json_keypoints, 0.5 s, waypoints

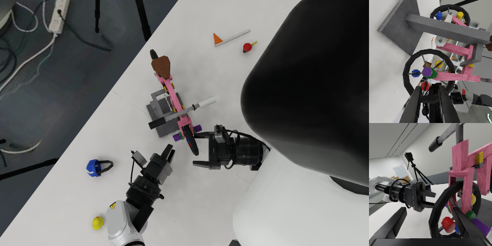R 175 55 169, 84 54 -7, 48 -79 -38, 86. L 243 105 131, 16 -95 -27, 32 -21 92, 31. Camera 187 109 928, 9 -13 -99, -82 -57 0
{"right": {"points": [74.2, -9.9, 177.7, 149.1, 97.1, 189.3, 200.1, 13.5, 149.4]}, "left": {"points": [223.7, 219.5, 163.5, 251.2, 100.2, 155.0, 234.8, 110.8, 107.7]}}

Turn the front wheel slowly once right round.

{"right": {"points": [59.9, -17.7, 173.2, 132.8, 90.9, 180.8, 185.2, 7.0, 144.1]}, "left": {"points": [223.7, 219.3, 163.5, 251.2, 100.0, 155.2, 234.6, 110.7, 107.5]}}
